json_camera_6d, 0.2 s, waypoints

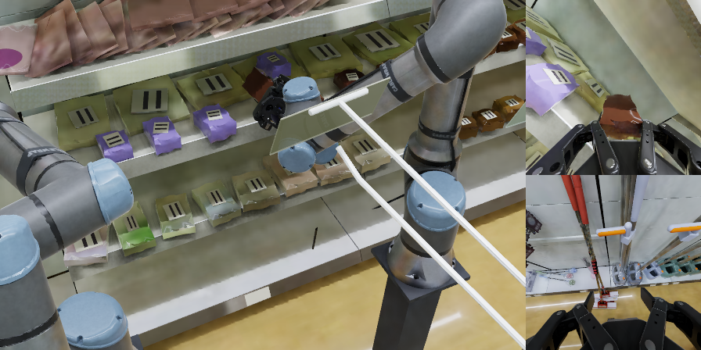R -202 356 718, 19 94 27, -92 27 -28, 87. L 5 -217 1663, -41 -52 75, 54 -80 -27, 61. Camera 1080, 0 -73 -69
{"right": {"position": [-0.202, 0.356, 0.718], "rotation": [0.342, 0.197, -0.919, -0.920, 0.270, -0.284], "gripper": 0.087}, "left": {"position": [0.005, -0.217, 1.663], "rotation": [-0.740, -0.295, -0.604, 0.536, -0.801, -0.266], "gripper": 0.061}}

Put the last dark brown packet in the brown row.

{"right": {"position": [-0.202, 0.356, 0.718], "rotation": [0.342, 0.197, -0.919, -0.920, 0.270, -0.285], "gripper": 0.087}, "left": {"position": [0.004, -0.217, 1.662], "rotation": [-0.911, 0.169, -0.377, 0.069, -0.837, -0.542], "gripper": 0.020}}
